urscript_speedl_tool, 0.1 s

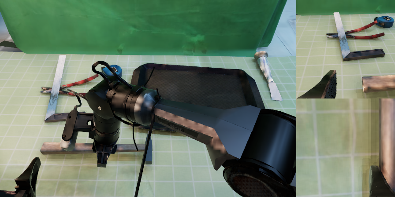R -105 490 260, -17 98 6, 0 -6 100, 23. L -266 384 172, 5 25 97, 100 4 -6, 100. Camera 528, 1 75 66, 100 -2 0

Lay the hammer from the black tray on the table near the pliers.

speedl(in_tool([-0.012, -0.010, 0.041, 0.00, 0.00, 0.00]), a=5) # right
rq_move(255) # right
speedl(in_tool([0.000, 0.000, 0.000, 0.00, 0.00, 0.00]), a=5) # left
rq_move(0) # left
